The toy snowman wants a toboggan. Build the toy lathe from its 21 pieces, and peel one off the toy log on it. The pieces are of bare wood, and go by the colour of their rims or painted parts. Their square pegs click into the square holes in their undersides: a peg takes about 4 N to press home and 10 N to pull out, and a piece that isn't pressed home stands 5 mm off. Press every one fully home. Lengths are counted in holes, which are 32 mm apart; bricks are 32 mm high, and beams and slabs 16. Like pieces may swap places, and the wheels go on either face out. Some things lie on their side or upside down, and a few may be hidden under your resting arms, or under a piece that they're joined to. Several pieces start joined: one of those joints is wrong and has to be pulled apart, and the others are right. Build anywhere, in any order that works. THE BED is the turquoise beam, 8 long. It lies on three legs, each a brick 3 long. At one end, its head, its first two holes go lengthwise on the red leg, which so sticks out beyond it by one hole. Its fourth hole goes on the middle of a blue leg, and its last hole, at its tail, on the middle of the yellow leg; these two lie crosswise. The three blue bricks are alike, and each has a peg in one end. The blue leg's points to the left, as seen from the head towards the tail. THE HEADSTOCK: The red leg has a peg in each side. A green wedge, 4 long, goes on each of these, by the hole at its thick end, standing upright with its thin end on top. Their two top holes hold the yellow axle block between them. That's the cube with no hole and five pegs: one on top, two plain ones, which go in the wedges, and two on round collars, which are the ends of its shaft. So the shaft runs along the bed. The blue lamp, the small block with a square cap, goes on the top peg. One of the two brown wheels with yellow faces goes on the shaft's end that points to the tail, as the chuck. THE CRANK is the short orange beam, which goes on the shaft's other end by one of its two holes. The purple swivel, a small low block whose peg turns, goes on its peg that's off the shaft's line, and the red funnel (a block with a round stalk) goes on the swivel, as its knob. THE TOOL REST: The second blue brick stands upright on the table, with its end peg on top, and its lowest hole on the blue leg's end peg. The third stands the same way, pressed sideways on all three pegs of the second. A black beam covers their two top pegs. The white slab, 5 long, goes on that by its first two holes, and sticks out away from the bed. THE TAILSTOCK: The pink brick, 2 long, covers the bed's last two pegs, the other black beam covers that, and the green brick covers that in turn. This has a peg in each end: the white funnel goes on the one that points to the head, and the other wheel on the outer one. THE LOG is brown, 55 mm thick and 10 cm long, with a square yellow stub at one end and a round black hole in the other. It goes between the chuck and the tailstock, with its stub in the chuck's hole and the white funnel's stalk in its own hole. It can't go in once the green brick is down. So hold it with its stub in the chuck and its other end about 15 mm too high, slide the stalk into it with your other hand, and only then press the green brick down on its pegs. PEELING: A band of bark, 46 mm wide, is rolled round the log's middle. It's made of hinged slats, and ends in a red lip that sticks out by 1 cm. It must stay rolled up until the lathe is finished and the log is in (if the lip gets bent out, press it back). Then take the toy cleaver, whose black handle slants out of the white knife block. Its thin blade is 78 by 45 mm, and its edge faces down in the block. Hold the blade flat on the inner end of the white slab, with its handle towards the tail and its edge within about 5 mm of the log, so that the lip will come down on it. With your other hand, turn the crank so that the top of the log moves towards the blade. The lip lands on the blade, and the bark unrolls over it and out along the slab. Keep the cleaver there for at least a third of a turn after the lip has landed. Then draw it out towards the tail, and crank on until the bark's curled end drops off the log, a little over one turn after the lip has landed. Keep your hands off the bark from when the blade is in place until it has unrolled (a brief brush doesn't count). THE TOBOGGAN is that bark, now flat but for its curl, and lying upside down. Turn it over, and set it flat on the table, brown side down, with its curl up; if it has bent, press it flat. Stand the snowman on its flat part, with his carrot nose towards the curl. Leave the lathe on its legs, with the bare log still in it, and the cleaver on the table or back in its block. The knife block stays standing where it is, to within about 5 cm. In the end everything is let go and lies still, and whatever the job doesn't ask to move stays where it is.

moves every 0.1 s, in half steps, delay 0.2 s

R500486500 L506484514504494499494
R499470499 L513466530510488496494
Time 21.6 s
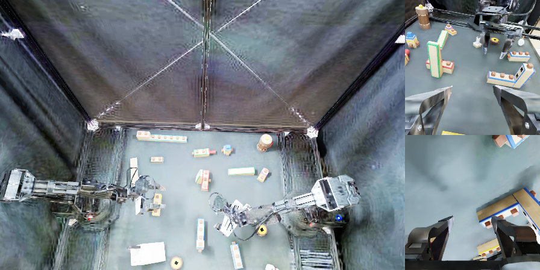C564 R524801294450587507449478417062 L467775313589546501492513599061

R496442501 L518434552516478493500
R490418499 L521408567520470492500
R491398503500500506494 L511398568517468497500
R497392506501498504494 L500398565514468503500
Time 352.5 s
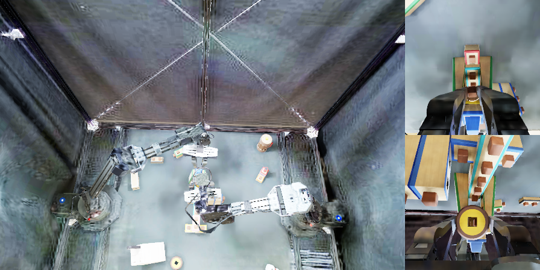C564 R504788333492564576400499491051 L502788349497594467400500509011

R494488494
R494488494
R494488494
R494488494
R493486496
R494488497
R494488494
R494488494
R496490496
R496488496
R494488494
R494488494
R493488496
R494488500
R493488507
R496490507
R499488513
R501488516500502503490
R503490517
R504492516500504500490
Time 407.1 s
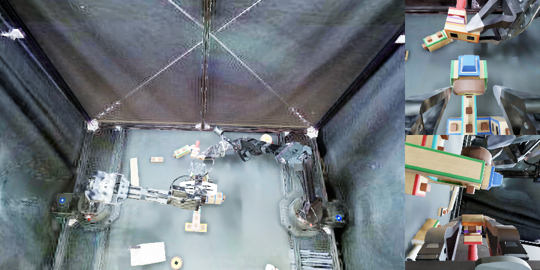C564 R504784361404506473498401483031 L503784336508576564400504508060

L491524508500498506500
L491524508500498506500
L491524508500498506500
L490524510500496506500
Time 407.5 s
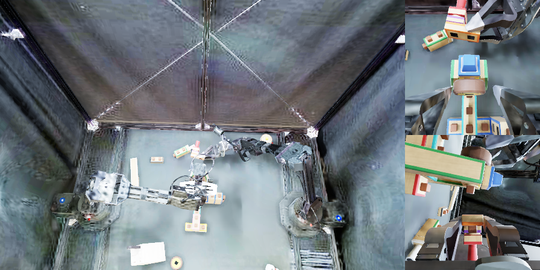C564 R504784361404506473498401483031 L503785336508576564400503508060

L490522510500496506500
L490524510500496506500
L489524508500496506500
L489522508500498506500
L490522510501498507500
L491522508500498506500
L489524508500496506500
L491522508500496506500
L490522510501496507500
L491522508500498506500
L491522508500498506500
L493522510
L491522508501496504500
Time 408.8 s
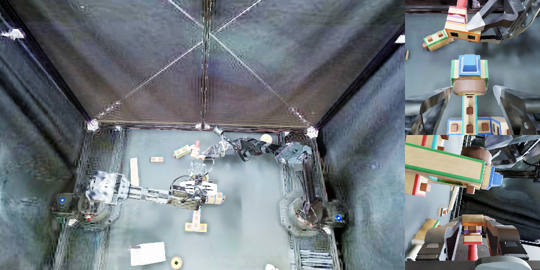C564 R504784361404506473498401483031 L503785336507577564400503508060

L491522508501496504500
L491522508500498506500
L491522508501498507500
L490522507501498507500
L490522510501498507500
L491522508500498506500
L491524508500498506500
L490522510501498507500
L490522510501498507500
L490522510501498507500
L491522508500498506500
L491520508500498506500
L491522508501498507500
L491522508501498507500
L490522510501496507500
L491522508500498506500
L491522508
L491522508
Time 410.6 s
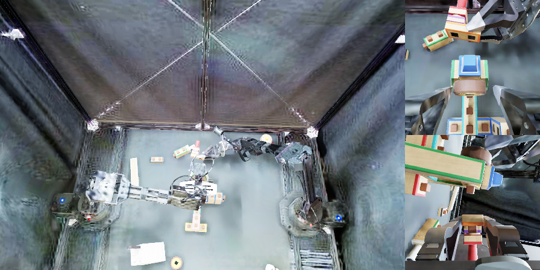C564 R504784361404506473498401483031 L503785336507576564400503507060

L491522508501498507500
L491522508501498507500
L491522508500498506500
L491522508500498506500
L491522508500498506500
L491522508500498506500
L491522508501498507500
L490522510501496507500
L491520508501498504500
L491522508500498506500
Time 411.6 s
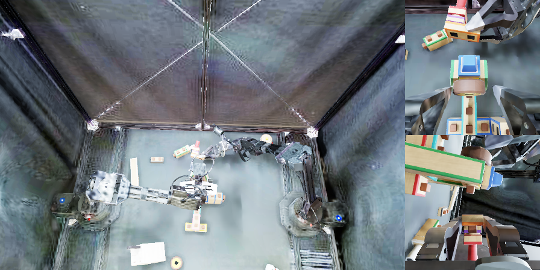C564 R504784361404506473498401483031 L503785336508577564400503508060

L491522508500498506500
L491522508501498507500
L491522508501498507500
L491522508500496506500
L491522506500498506500
L491522508500498506500
L491522508500498506500
L491522508500498506500
L491522508500498506500
L491522508501498507500
L491522508501498507500
L491522508500498506500
L493520507
L491522508501498507500
L491522508501498507500
L491522508501498507500
L491522508500498506500
L491520508
L491518508
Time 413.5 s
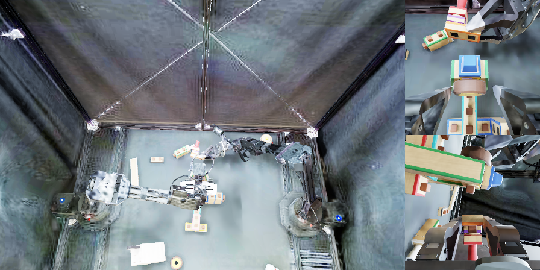C564 R504784361404506473498401483031 L503785336507576564400503507060

L493520504
L493518504
L494514506
L494514503
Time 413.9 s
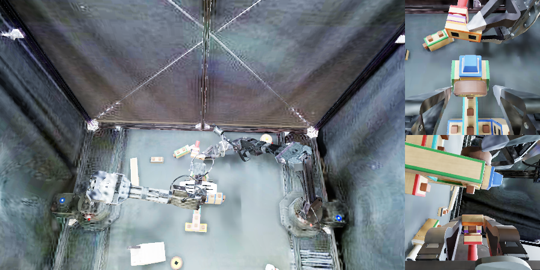C564 R504784361404506473498401483031 L503786337507577564400503507060

L494512503
L494512503
L494512503
L496512504
L496512504
L496512504
L494512503
L494512503
L496508501
L499506501
L499508501
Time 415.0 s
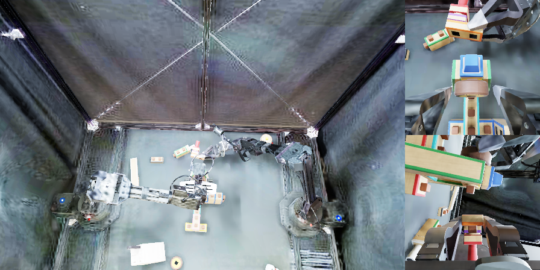C564 R504784361404506473498401483031 L502787337506577564400502507060

L496508501
L497506503
L496506501
L499504501
L503498500499500499500
L501498501500500497460
L501496501500500497460
L501498501501500499460
L501498501500500500460
L501498501500500500460
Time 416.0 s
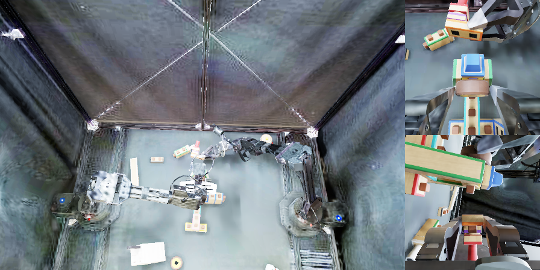C564 R504784361404506473498401483031 L502787337506577564400502507050

hold
L501496501
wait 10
R500500494
R501502487
R502504484
R502502482500502500490
R500500480
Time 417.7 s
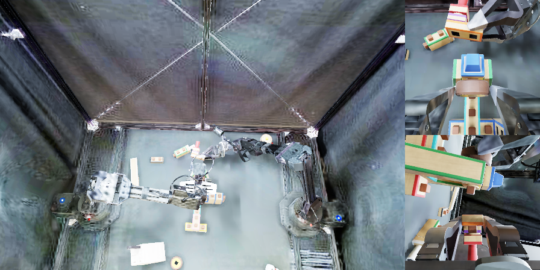C564 R504785361404506473498401483031 L502787337506577564400502507050

R500498483
R502498482
R503498480
R504498482
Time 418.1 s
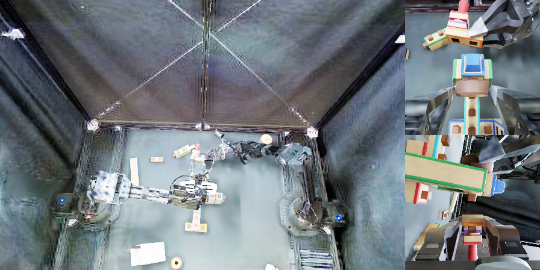C564 R504786358404506474498401484031 L502787337506577564400502507050

R503498483
R502498482
R502498482500502500490
R500498480
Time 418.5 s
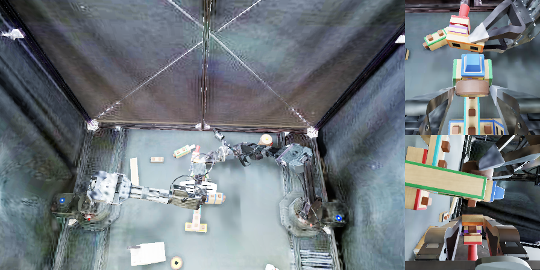C564 R504786356404506474498401484031 L502787337506577564400502507050

R497498480501498499490
R497496483
R497498483500496500490
R496498482
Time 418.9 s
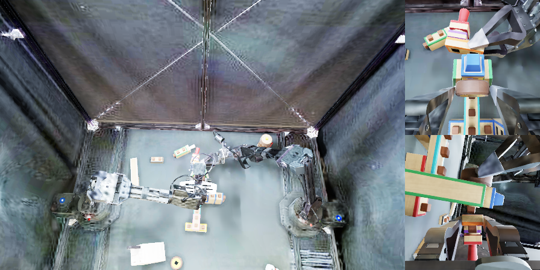C564 R503786353404507474497401484031 L502787337506577564400502507050

R497498483
R496498479500494500490
R495498472500492500490
R495498472500492500490
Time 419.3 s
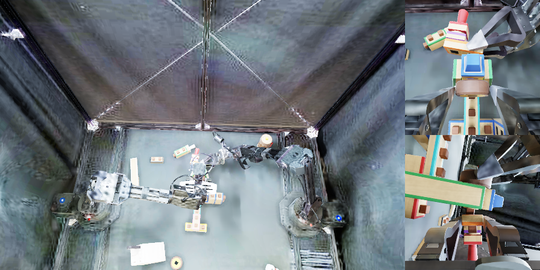C564 R503786353404507474498401484031 L502787337506577564400502507050

R490498467500492500490
R500500500500500500490
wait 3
R497502491 L499502504
R493506484501496499490 L497502508500498500490
R489508477501492499490 L497504511
R487510470501490499490 L496504516500496500490
R483510466503490500490 L493506518
R482512459501488499490 L491506523500494500490
R480518457503488497490 L493504521
R480524457501488496490 L493506521
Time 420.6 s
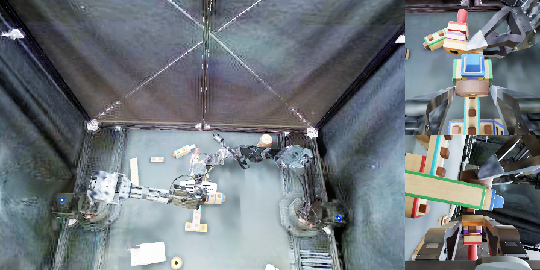C564 R503786353404507474498402483031 L502787337506577564400502507050

R481528455503486494490 L493504521
R479528453503486494490 L493504521
R481524455497484494490 L494506520
R483526455492480494490 L494506520
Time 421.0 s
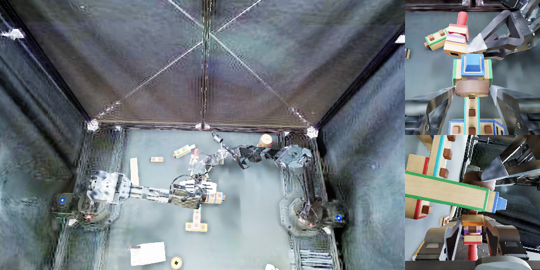C564 R502787352404508473497402481031 L502787337505577564400502506050

R483526452486476494490 L496506518
R483526452484474496490 L497506520
R483526452486474494490 L497506520
R483526452486474494490 L497506520
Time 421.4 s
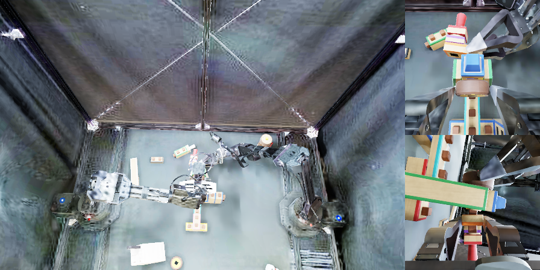C564 R502787353406506467498401486031 L502787338505577564400502505050

R483526452486474494490 L497506520
R486526452486474494490 L496504518
R488520453490480496490 L494506520
R492514455494486497490 L497506520
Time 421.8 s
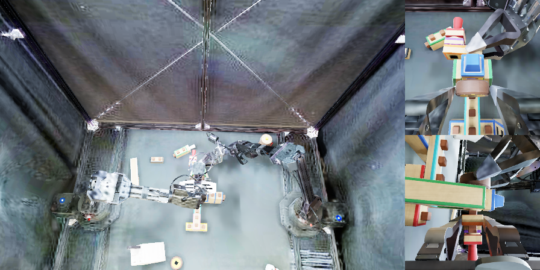C564 R502787352409502459500400495031 L502787338505577564400502505050

R492512458497488497490 L496506518
R496508459496490499490 L496506518
R497504460496490499490 L496506518
R497502460496490499490 L496506518
R496502462496490499490 L494506520
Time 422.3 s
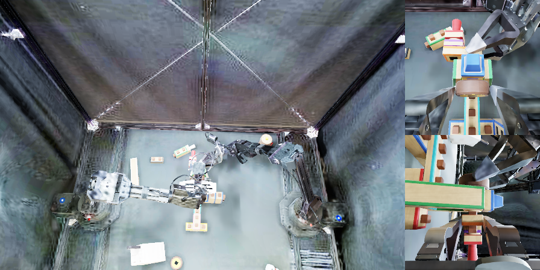C564 R502787352410501456500400497031 L502787338505577564400502505050

R496502462496490499490 L494506520
R495504463497490497490 L494506520
R495502463499490499490 L493506518
R495500463499490499490 L493506518
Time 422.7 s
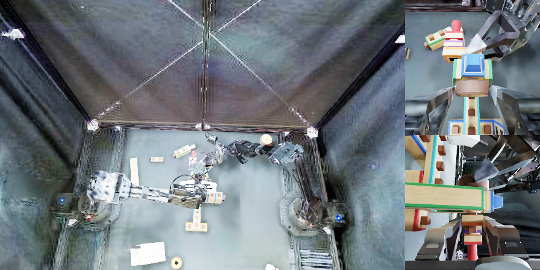C564 R502787351410501456500400499031 L502787338505577564400502505050

R495504463499490499490 L494506520
R495502463499490499490 L493506518
R495502463499490499490 L493506518
R496504450501488499490 L493502532504496501490
R496506439503484497490 L493496544507496501490
R493506436503484497490 L490496547508496503490
R493510431503482497490 L490494555510494504490
R495510426504480496490 L488492559511494503490
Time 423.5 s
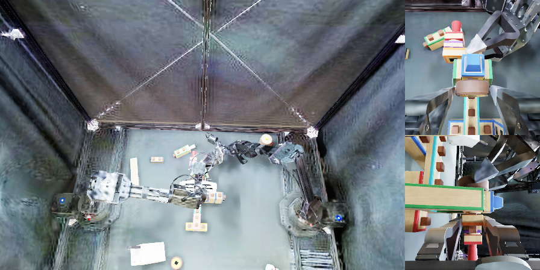C564 R502787351410501456500400499031 L502787338506577564400503506050

R493510422504480496490 L488490565511492503490
R493512417504478496490 L485490571513492504490
R492514412504478496490 L485488573514492503490
R492514412501474496490 L485488573513492501490
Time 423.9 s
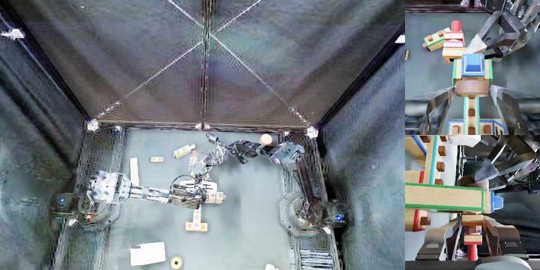C564 R503787351410502457500400497031 L503787338506576564400503506050

R491516414497472494490 L485490573511490503490
R491520411494470494490 L484490572511490503490
R489522409494468494490 L484490572511490503490
R489522412494468494490 L484492572511490503490
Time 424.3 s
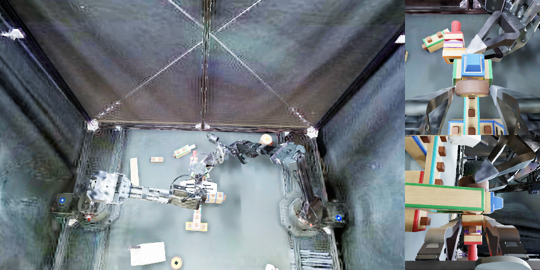C564 R503787351410502456499400497031 L503786338507576565400503507050

R488524414494470494490 L483492573510488504490
R489522415497474494490 L483492571510490504490
R491520414503478494490 L481494572510488504490
R489520415503478494490 L484492572510490504490
